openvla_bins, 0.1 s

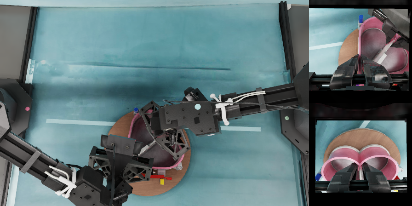R 20 89 755, -3 27 96, 61 77 -19, 8. L -72 110 731, 11 -47 87, 98 20 -1, 3. Camera 815, 4 -27 -96

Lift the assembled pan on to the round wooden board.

128 128 128 128 128 128 0 128 128 128 128 128 128 0
